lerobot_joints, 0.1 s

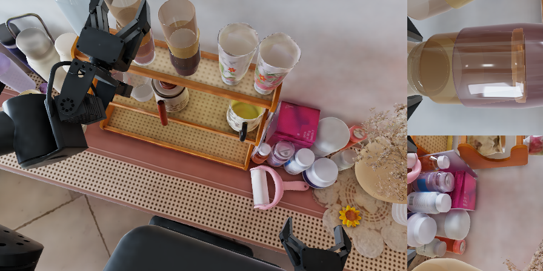R joints 9 -85 71 -140 -28 -29 -63, 256 -223 179, 95 16 -27, 17 -99 0, 104. L joints -8 81 -25 -138 -125 14 -49, 484 266 445, 96 -7 27, 6 100 4, 65. Camera 166 14 814, 30 10 -95, 32 -95 0
{"right_j1.pos": 9.2, "right_j2.pos": -85.5, "right_j3.pos": 71.0, "right_j4.pos": -140.4, "right_j5.pos": -27.5, "right_j6.pos": -28.8, "right_j7.pos": -63.4, "right_grip.pos": 98, "left_j1.pos": -8.1, "left_j2.pos": 80.7, "left_j3.pos": -25.5, "left_j4.pos": -137.8, "left_j5.pos": -124.5, "left_j6.pos": 14.3, "left_j7.pos": -49.5, "left_grip.pos": 61}

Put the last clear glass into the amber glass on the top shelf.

{"right_j1.pos": 9.2, "right_j2.pos": -85.5, "right_j3.pos": 71.0, "right_j4.pos": -140.4, "right_j5.pos": -27.5, "right_j6.pos": -28.8, "right_j7.pos": -63.4, "right_grip.pos": 99, "left_j1.pos": -7.4, "left_j2.pos": 79.3, "left_j3.pos": -26.3, "left_j4.pos": -136.7, "left_j5.pos": -126.5, "left_j6.pos": 15.8, "left_j7.pos": -49.4, "left_grip.pos": 58}
